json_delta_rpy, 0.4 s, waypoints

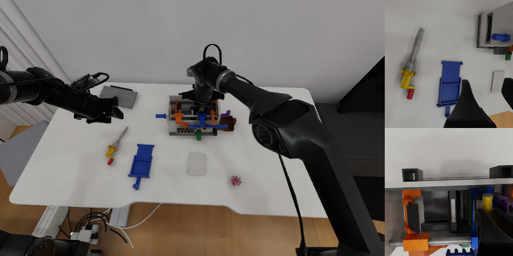R 488 -24 132, 27 1 -96, 2 -100 0, 9. L 366 256 206, 28 -36 -89, 7 -92 39, 42. Camera 22 -2 684, 54 2 -84, 3 -100 0

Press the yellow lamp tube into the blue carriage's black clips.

{"right": {"position": {"x": -1.4, "y": -0.3, "z": -7.8}, "rotation": {"roll": -0.2, "pitch": -0.1, "yaw": -0.2}, "grip": 0.00}, "left": {"position": {"x": -0.1, "y": -0.2, "z": -0.2}, "grip": 0.41}}
